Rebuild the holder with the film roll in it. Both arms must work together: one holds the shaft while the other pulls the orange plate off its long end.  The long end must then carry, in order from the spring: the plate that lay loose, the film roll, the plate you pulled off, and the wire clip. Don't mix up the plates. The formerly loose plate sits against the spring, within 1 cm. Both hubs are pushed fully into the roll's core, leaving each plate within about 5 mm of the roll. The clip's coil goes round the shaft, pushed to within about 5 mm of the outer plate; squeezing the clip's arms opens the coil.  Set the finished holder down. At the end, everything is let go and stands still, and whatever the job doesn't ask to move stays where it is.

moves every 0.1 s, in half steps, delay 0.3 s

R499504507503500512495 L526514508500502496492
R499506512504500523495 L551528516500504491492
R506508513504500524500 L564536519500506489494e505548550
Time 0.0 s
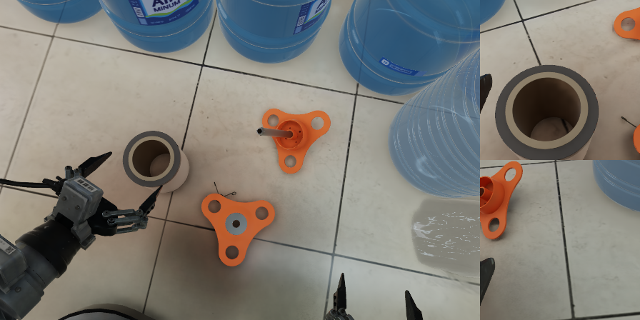C579 R558635228521559578597499475102e525556087 L462632273545557569584500446102e383558150

R507508515504502524494 L562538520498506490490e501546556
R506510513504502524495 L562540520499506492492
R504508514504500524500e526512510 L564538519500504489494
R506510513504500524494e527512512 L563538518500504489490
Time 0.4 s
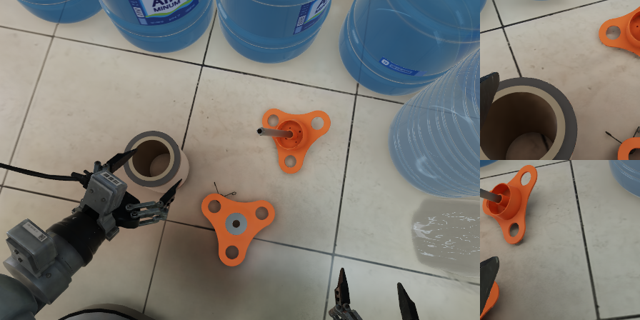C579 R557636231512559580596515475097e527558088 L471637275550554568583494444093e385565155

R506510513504500524495 L563540518500506489492e514540555
R504512514505502526500 L562538520500506489494e510538561
R506512513504502524494 L560540521499506492490
R506512513504500524494 L564538519498506490491
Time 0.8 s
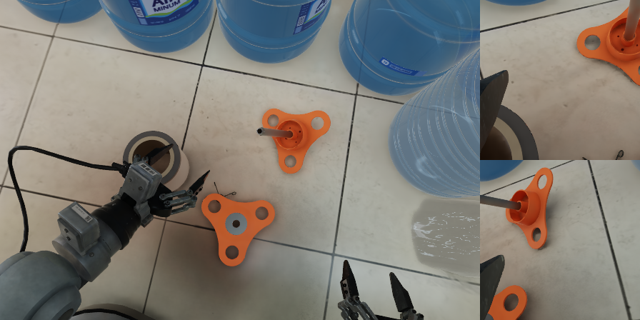C579 R557637233502557582592531476091e530561090 L482644279555551566580489442085e389573162

R504510514505500526500 L564538519500506489494
R506510513505502526494 L561540518500504489491e526532556
R506512513504502524495 L561542518498504490492e524528562
R505512511504500523500 L556538516499506494494
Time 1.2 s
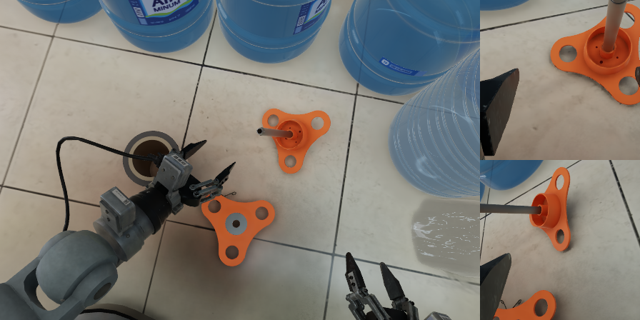C579 R556639237491553585583552477084e533565094 L496652283562546563576482438072e394581174

R505508506502500514500e526506510 L536524512
R505506506500500511495e528502505 L530520508500502496491
R499506507501500513495 L530518508499504494492e509510540
R499506507503500512500 L530520508498504495494e505510544
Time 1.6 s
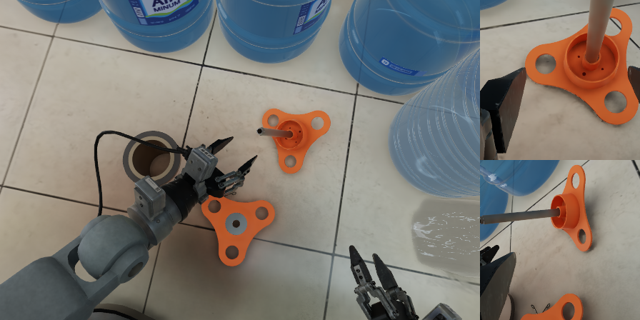C579 R556641239483547586572566479079e535568097 L507658287567543561573477436064e399586184

R500506504502500510500 L522516510
R500504504501500508500e523498503 L520512506
R500502504501500506500e527496501 L518508505501500497500
R501504502500500504500 L515506504e498502529
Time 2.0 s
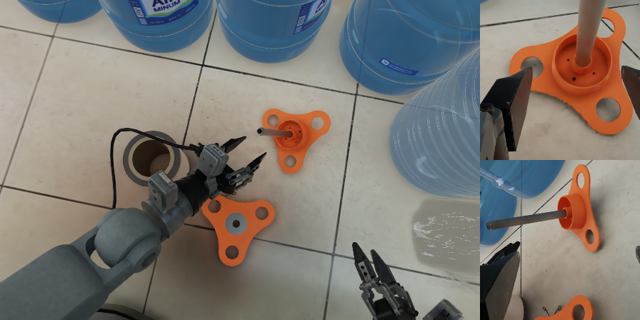C579 R556642240479544587567571480074e539569099 L512662288569540559571474435056e401588190

R501504502501500506500 L514510502499502498500e495502533
R502502504501500506500 L515508504
R500504504 L513506505501502497500
R499502503e518496501 L510502502
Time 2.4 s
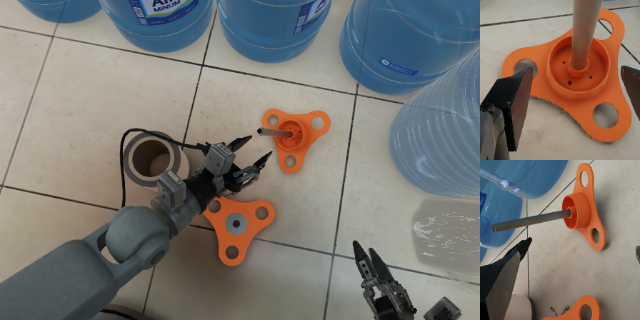C579 R556642241477543588563575480074e542569099 L515664289570539560571473435056e403589193

Re519494498 L504504500e498500510
Le496500511
hold
hold
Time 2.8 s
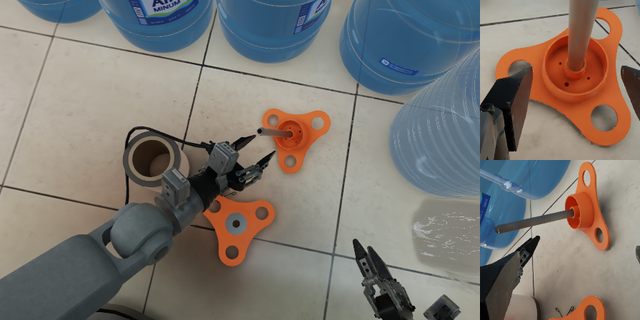C579 R556642241476542588562576480074e543569100 L517665290571538559570472434056e404590196

hold
L517506514502502499494
L532512523504504498494
L526508519504504498495
L520512515504502498495
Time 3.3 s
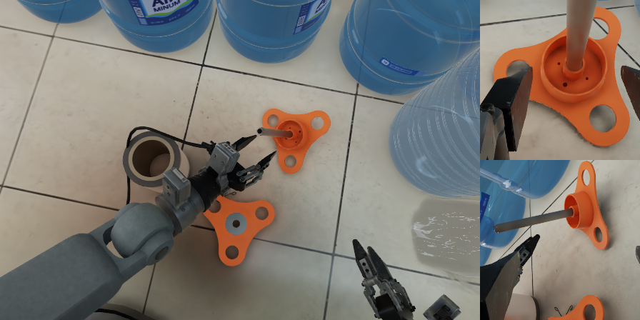C579 R556642241476542588562576480074e544569100 L517665290571538559570472434056e403590197

L520512515e515504533
L524510513501500497500e514504535
L513506509
L507510506502500499495
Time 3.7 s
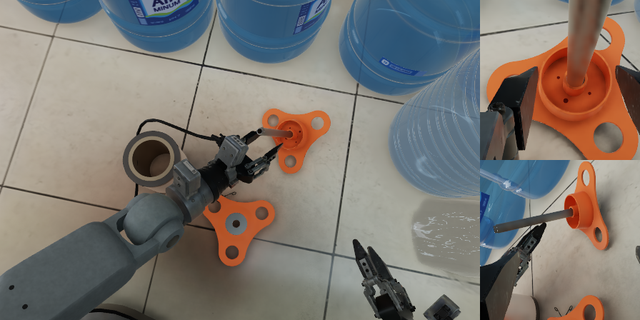C579 R556642241476542588562576480074e544569100 L523667294573536559568473432048e408591201

L511506506502500499495
L514506507
L513504509502500499500e505500526
L512506508e504498529
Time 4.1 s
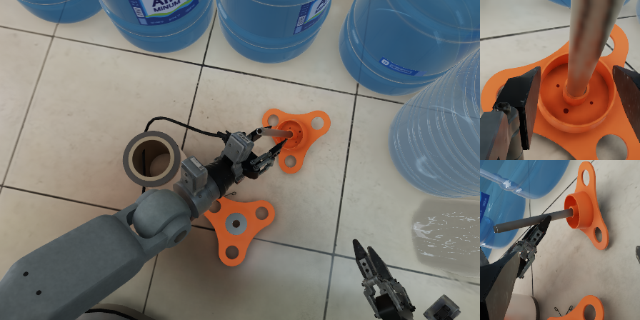C579 R556642241476542588562576480074e544569100 L525668297573534559568473432044e411592206

L511508506502500499500
L506504504502500499460
L502502499500500500460
L502500499500500500470
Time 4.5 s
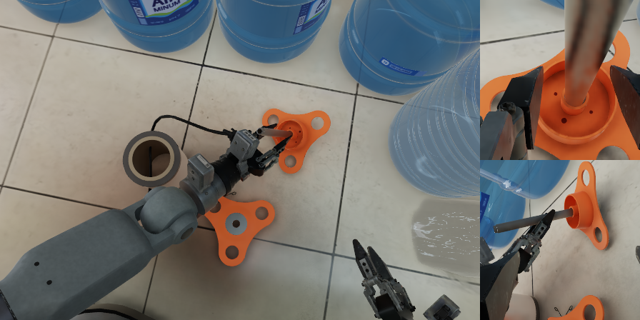C579 R556642241476542588562576480074e544569100 L528669298573533560568473432042e413592209

L502500499500500500485
L502500499500500500485
L502500499500500500485
hold
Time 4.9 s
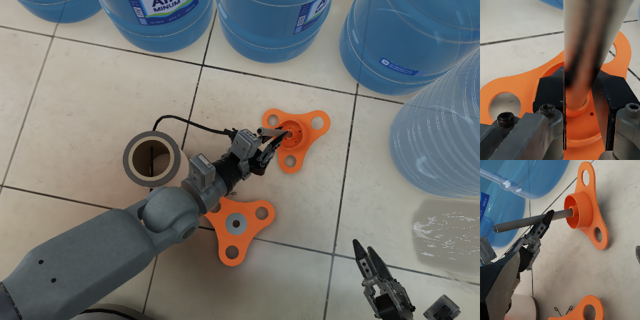C579 R556642241476542588562576480074e544569100 L528669299573532560568474432016e413592210

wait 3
R500504509504500518495 L499472498494500496490
R499508518507500534495 L500446496490500493490
R503516521507502539491 L499434494482500484490
R502516519507502541493e536520541 L503442492474500477490
R500518520507500541491e543518542 L500454491471500474490
R501522517506500537494 L498464490471500476490
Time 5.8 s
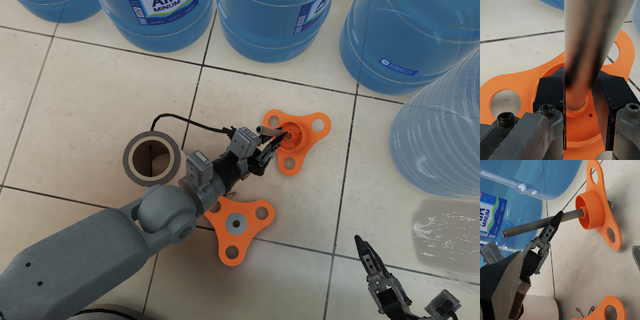C579 R556643244470535589549586483069e546572104 L528665297574535558567467434016e410591209

R500520520507500539491 L498468490471498476490e477492502
R498518521507500541494e533520553 L496468491470498476490e478492501
R503518521507502539491e541516556 L498468486470502476490
R498522516504500538494 L500464489471500474490
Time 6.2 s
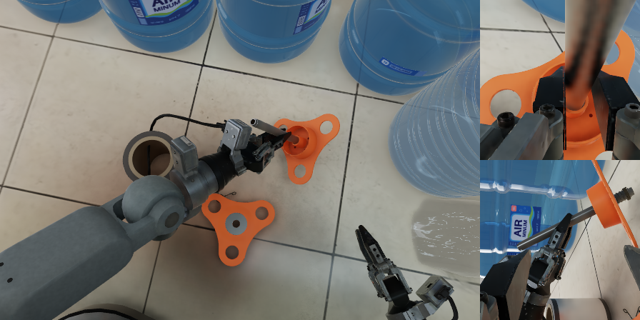C579 R555645248463519591522597489059e552576112 L528658295580534550560443444016e405590207

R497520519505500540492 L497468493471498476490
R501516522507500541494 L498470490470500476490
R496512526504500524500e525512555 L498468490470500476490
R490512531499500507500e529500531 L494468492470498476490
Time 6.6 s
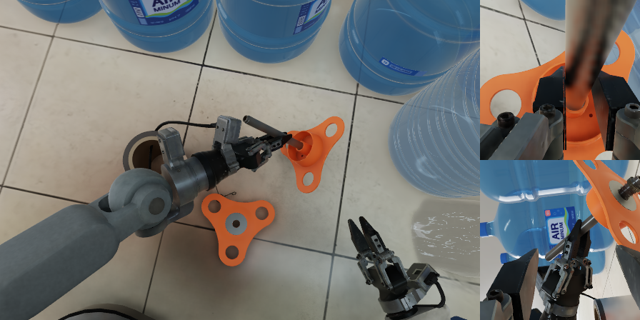C579 R555647251461505592497600493051e557580122 L528654292584531544550424458016e403590207

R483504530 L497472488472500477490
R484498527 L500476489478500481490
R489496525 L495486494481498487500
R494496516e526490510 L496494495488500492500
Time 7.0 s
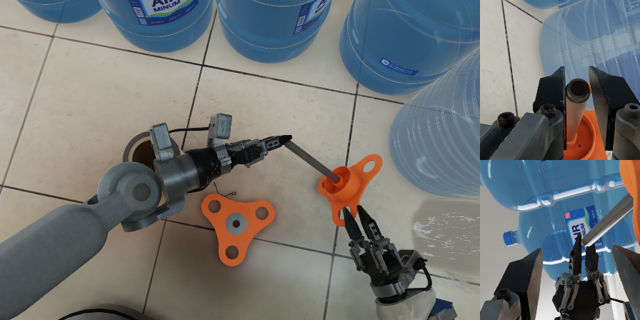C579 R554649257461495592479598496045e560583133 L527648289590526536535408479008e402589205

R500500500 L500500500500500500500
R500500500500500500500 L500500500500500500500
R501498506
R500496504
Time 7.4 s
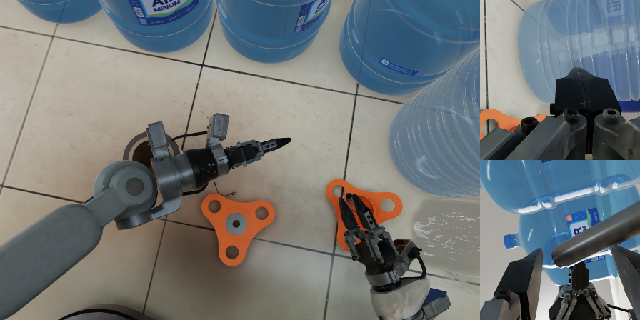C579 R553648261461495592479598497045e562583135 L527646287591522534527404489000e402589204

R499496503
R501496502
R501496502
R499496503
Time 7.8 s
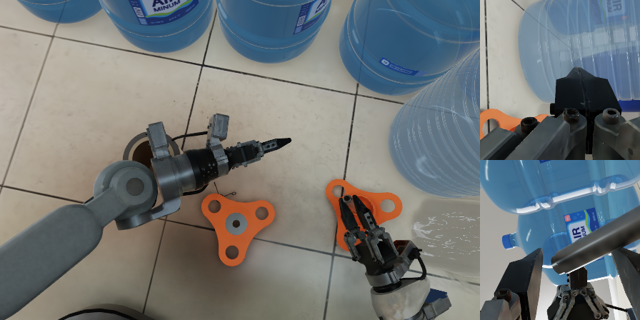C579 R553649261462495592479598496045e563583136 L528646287592522534527404490000e402589204

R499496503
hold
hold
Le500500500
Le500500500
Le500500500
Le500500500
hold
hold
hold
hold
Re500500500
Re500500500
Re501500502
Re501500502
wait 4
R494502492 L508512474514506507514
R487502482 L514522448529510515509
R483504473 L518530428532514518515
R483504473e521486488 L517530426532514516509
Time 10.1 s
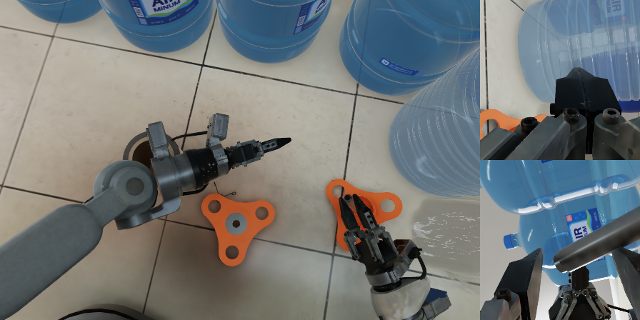C579 R552648261462495592479598497045e563583135 L528646287591522534528405487001e401589203

R484504474e526484490 L515530432533514516515
R481506473 L516532429532514518511
R493498459 L516532429532514518516
R504496441 L516528429534512517511
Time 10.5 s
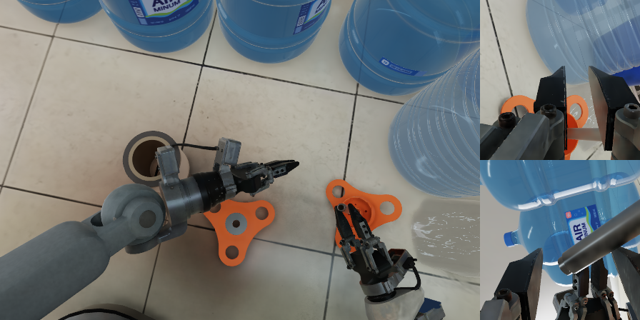C579 R550649257463495593479598497045e564581132 L531651275591525532537415462017e400589202

R528496437e537468475 L514528434529512515515
R543494445e544466486 L514524439524510513510
R541496455 L512518455520508511507
R544496456 L512518455520508511510e500500504
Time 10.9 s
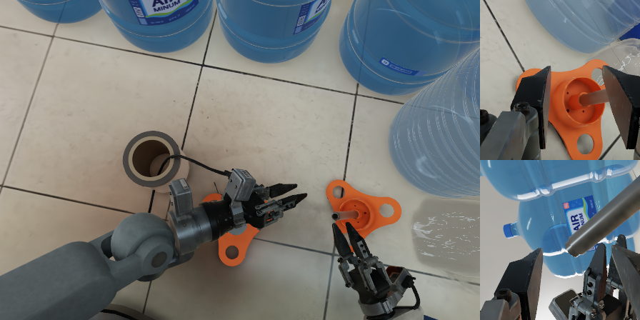C579 R550649248462494592478598497045e567578128 L534657263591529530542432440034e398588200

R550496451499498498500 L514520458523508512509e501500508
R552500450 L514520458523510512506
R529502472e526482504 L527520468526510514506
R508504488e519488507 L538516476526510514505
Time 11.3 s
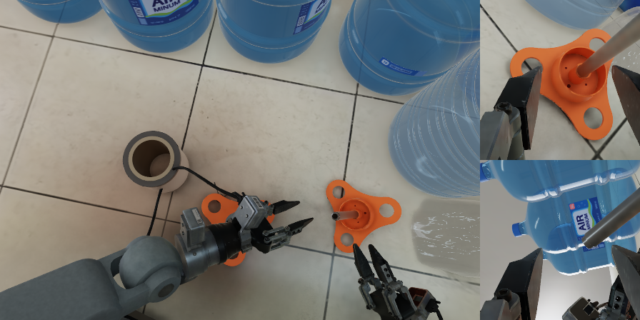C579 R559646239462494592479598498045e574572126 L536660254590532530543447427047e399588200

R495502498 L534508482519508509500
L524508496514506507500
L523508503512506508500
L524502504511504506500
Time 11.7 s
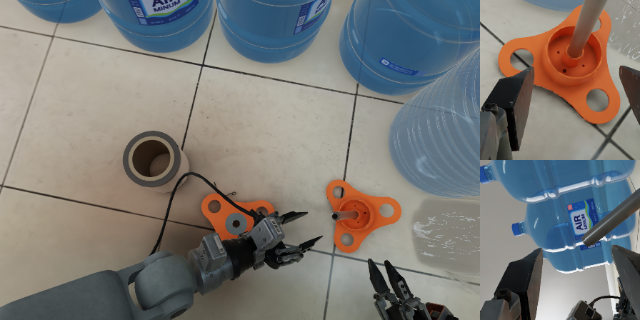C579 R563647233461495592480598497045e578569125 L542663248589535530542465416054e402589201

Re513494509 L521502504509502505500
Re514494511 L515506500506502504500e511502524
L516504502508504503500e510502526
L514504502508504503500
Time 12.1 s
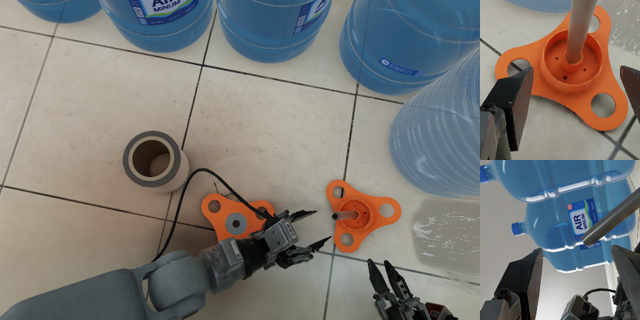C579 R564647234461495592480598497045e578569125 L546664248588536530541474412055e405590203

L514504502506502504500
L511502500505502502500
L506500499
hold
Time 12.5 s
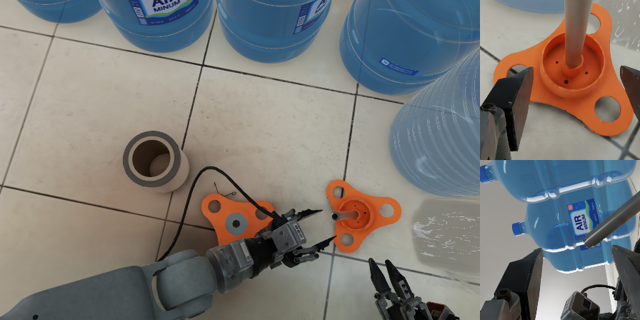C579 R564646234461495592480598497045e579568126 L549665249588537531540479411055e407591206

Le499500512
Le499500512
hold
hold
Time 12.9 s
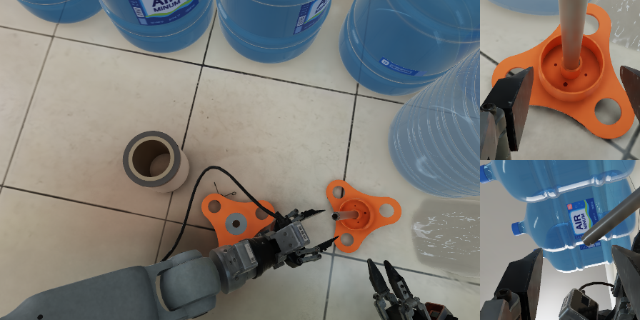C579 R563647234461495592480598497045e579568126 L550665249588537531539481410055e408591206

hold
hold
hold
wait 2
L519506509501502497495
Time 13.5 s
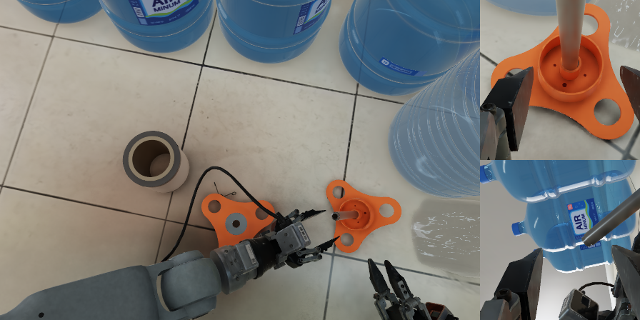C579 R563647234461495592480598497045e580568126 L550665249588537531539481410055e409591208

L536512517503502497495
L531510515
L524510509501502497495
L525512506501502497495e530502522
L526510508501500497500e530502524
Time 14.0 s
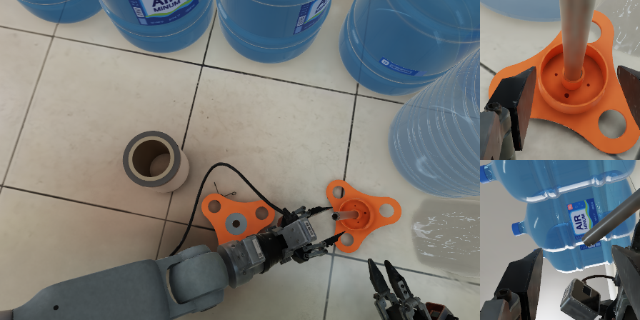C579 R563647234461495592480598497045e580568126 L554666251589535531538481410051e413592209

L517506503
L512508501501500497500
L512506503
L514506502
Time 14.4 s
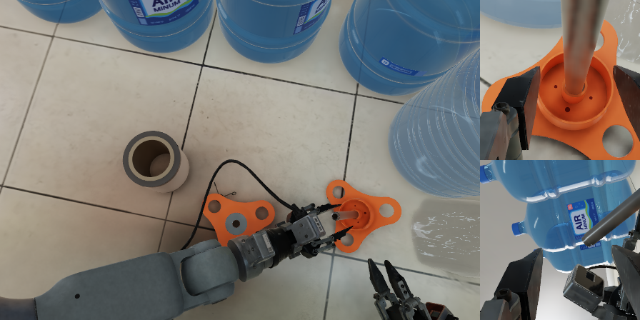C579 R563647234461495592480598497045e580568126 L559667252589533530538481409046e418593212

L515504504501500497500e518500520
L517504503e519498522
L514506502
L509502500502500499460
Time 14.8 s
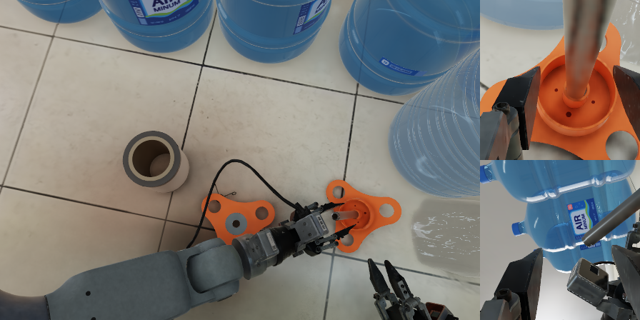C579 R563647234461495592480598497045e580568126 L561668253590531531538481409046e421593213

L504500498502500499460
L501502497500500500465
L501500497498500501484
L502500499500500500485
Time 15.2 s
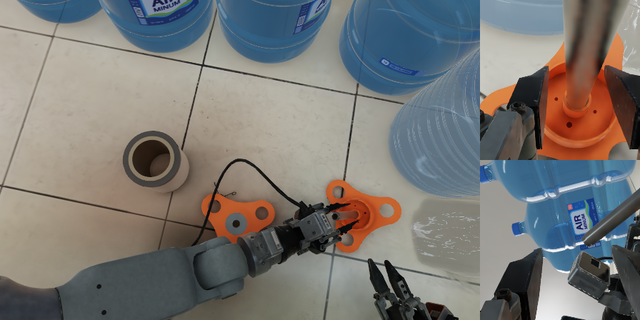C579 R563647234461495592480598497045e580568126 L563669254590530531538482409035e423593216

L501500497500500500485
hold
hold
hold
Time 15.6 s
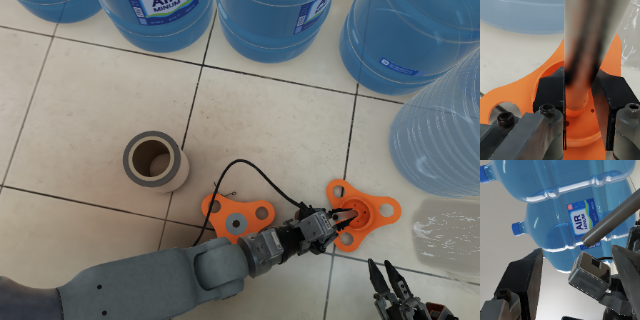C579 R563647234461495592480598497045e580568126 L563669254590530531538482409016e424593216

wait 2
L497472503497500497490
L494444505492498497490
L483436521482494489490
L479440531471492480490
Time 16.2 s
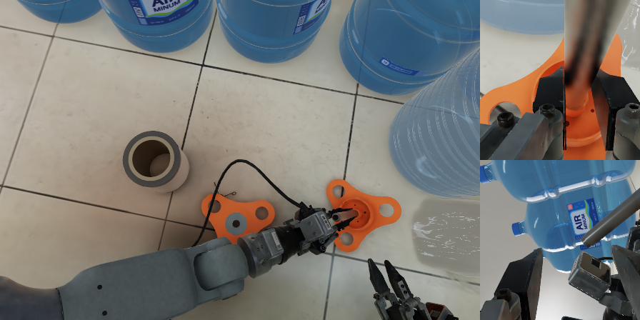C579 R563647234461495592480598497045e580568126 L563669254590531531538481409016e423593216

L465462540468490482490e459490512
Re510496508 L462472541467490484490e462490513
Re511494510 L467468535468492484490
L469464538468490482490
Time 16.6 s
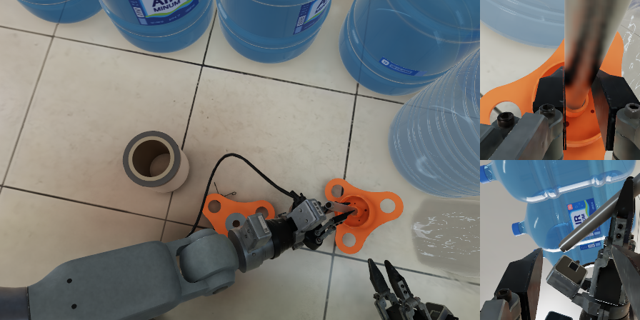C579 R563647234461495592480598497045e580568127 L558661258591529530540464416016e415592216

L465470538468490482490
L463470539468490482490
L464470541467490484490
L465470540467490484490
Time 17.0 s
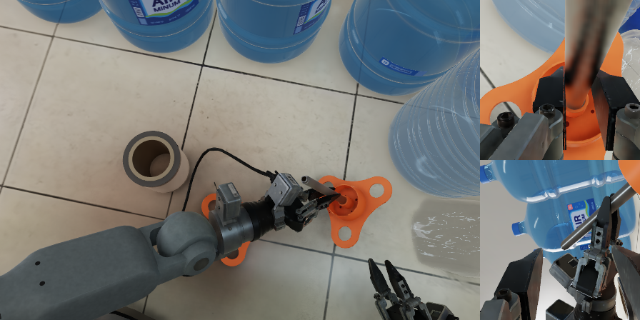C579 R564646234461495592480598497045e581568127 L550657265592527529540440431016e408590217

L465468540468490482490
L465470538468490482490
R491502528 L465472538470490483490
R477502556e502512528 L466472537471490485490
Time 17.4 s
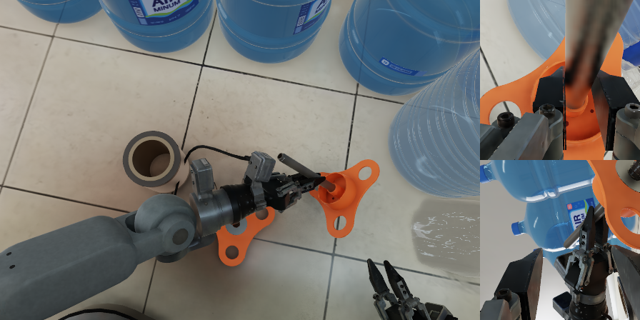C579 R563647233461495592480598497045e581568128 L542653272592525529536420452016e402588216

R477498552e502510528 L477478528480494489490
R474498549 L477478528482494489490
R473506556 L474474529476492485490
R477500550 L477480526482494489490
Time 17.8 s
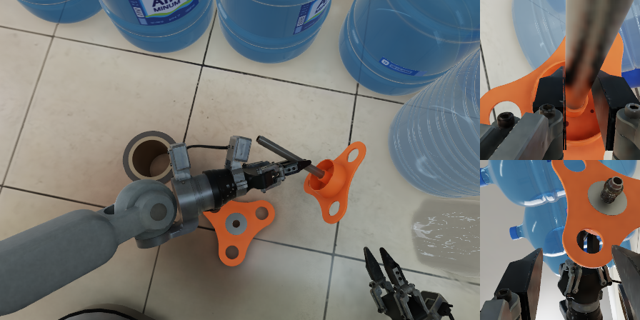C579 R562647239462495592480598496045e581569130 L536650277593522530531409472016e399587215

R479498547 L478480525482494490490
R482502548 L478478525477494488490
R479500551 L476480529480494489490
R489500529 L487484519490496493490
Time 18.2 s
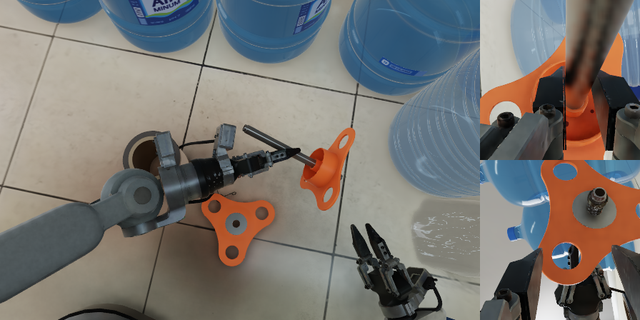C579 R557647249461495592480598497045e580572135 L531647282593520531525404487016e396586214

R495502522e507500521 L497490508
R493502523e508500523 L503492501
R487502524 L502492504
R489502518 L502492504
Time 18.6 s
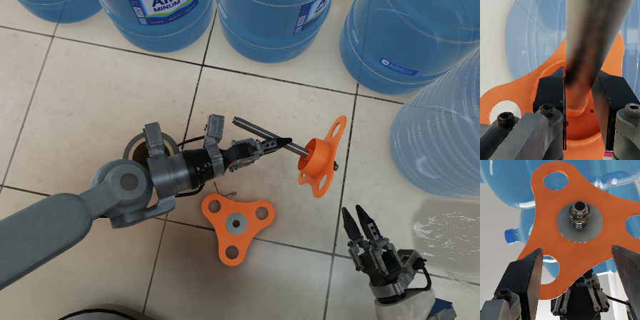C579 R553647257461495592479598497045e578575139 L527645286593519532519402501016e395586214

R490502516 L502492504
R494502516 L501492502
R494502516 L501494502
R495502513
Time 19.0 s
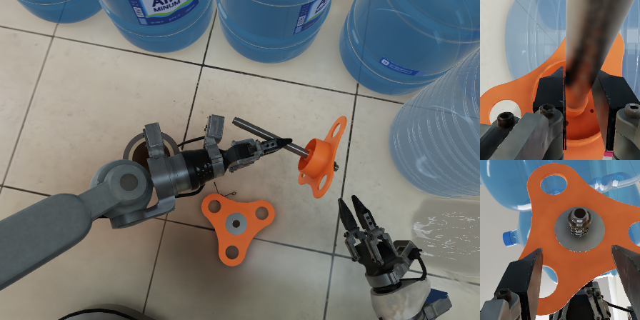C579 R552648261461495592480598497045e579575142 L527645286593519532519402502016e395586214

R496504511
R496504506
R499502503e506496508
Re508496507
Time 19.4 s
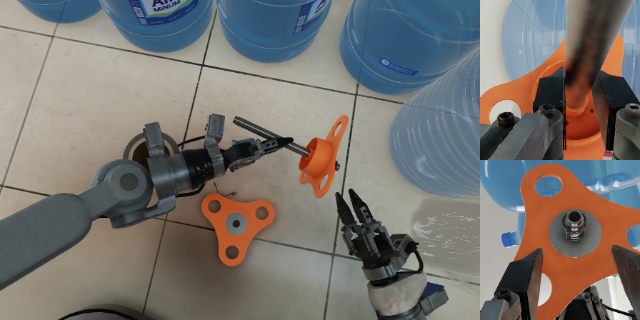C579 R551648264461495592480598497045e578576144 L527644286593518532518402501016e395586214

hold
hold
hold
R491500524
